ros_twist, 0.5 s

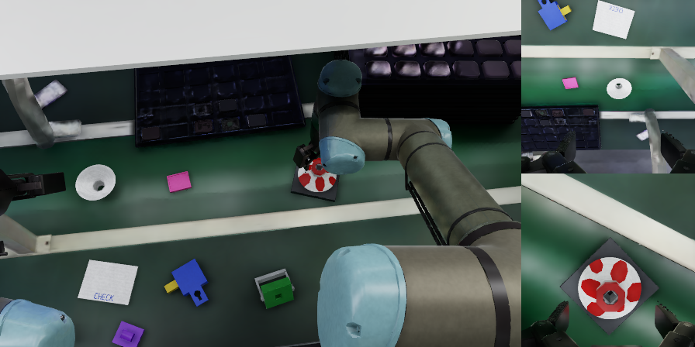R 537 -193 99, 0 0 -100, -44 90 0, 88. L 374 326 429, 47 1 -88, -2 100 0, 88. Camera 72 2 1024, 43 -5 -90, -11 -99 0

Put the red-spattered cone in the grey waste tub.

right_twist: {linear: {x: -0.004, y: -0.003, z: -0.028}, angular: {x: 0.00, y: 0.00, z: 0.02}}
right_gripper: {position: 0.057}
left_twist: {linear: {x: 0.000, y: 0.000, z: 0.000}, angular: {x: 0.00, y: 0.00, z: 0.00}}
left_gripper: {position: 0.088}
